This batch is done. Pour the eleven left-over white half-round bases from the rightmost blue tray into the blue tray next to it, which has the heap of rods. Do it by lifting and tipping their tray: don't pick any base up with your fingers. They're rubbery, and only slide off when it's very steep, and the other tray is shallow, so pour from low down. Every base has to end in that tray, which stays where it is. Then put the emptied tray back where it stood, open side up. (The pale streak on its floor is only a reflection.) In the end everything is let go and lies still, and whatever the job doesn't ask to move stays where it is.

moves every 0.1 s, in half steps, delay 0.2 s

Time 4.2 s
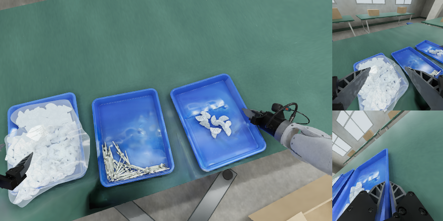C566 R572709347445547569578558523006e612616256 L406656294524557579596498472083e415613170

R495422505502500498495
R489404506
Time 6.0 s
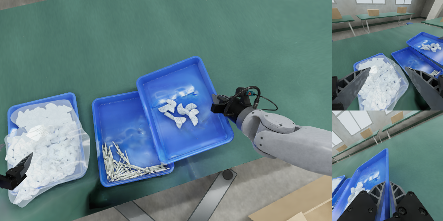C566 R539681347458553574589539523006e617604258 L406656294524557579596498472083e415613170

hold
hold
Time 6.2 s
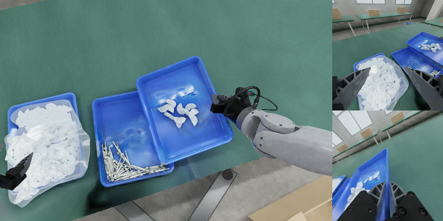C566 R539681347458552574589539523006e617604258 L406656294524557579596498472083e415613170

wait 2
R498492500503500494495
R496484501504500490495
R484474497505496481495
R480468497507496471495
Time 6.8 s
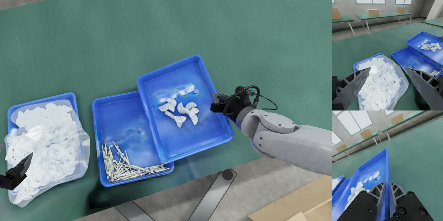C566 R539679348460553575590536523006e617604259 L406656294524557579596498472083e415613170

R464460496509494467495
R454460497510492465495
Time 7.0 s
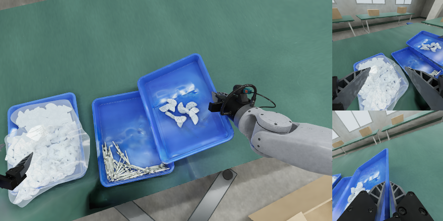C566 R538677348466555576594524525006e616603260 L406656294524557579596498472083e415613170

R446452495512492465495
R444444495514492466495
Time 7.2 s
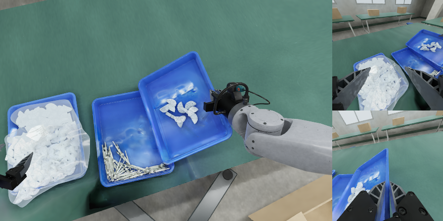C566 R535673348472557577596510527006e614602263 L406656294524557579596498472083e415613170

R437444492514490466495
R433446491514490466495
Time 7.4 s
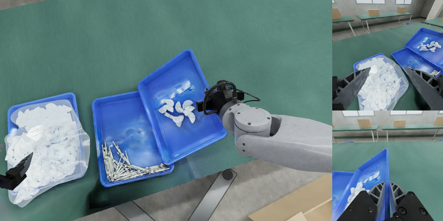C566 R530667347478556580596496529006e611601267 L406656294524557579596498472083e415613170

R425448490514488466495
R421448489514486466495
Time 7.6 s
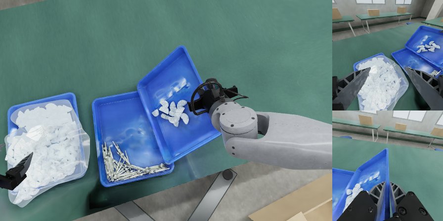C566 R525662347484555582593482531006e606601272 L406656294524557579596498472083e415613170

R419450485516486466495
R415452484518486466495
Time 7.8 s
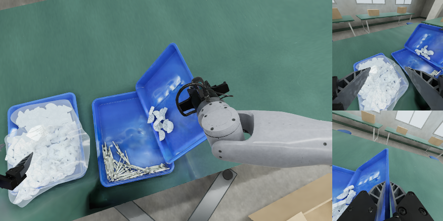C566 R518657346488553584589468533006e600600276 L406656294524557579596498472083e415613170

R414462482517484468495
R414466482517482468495
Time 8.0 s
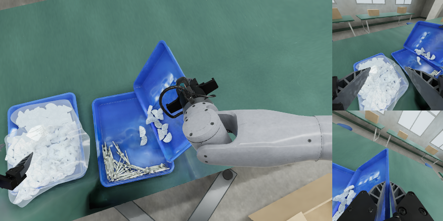C566 R510652345490549587582455535006e592600281 L406656294524557579596498472083e415613170

R414472480517480468495
R412476478517480470495
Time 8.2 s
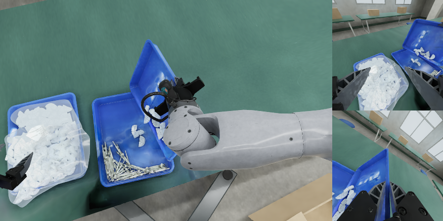C566 R502648343491545589574444536006e584600284 L406656294524557579596498472083e415613170

R415480476519478471495
R415484474521476473495
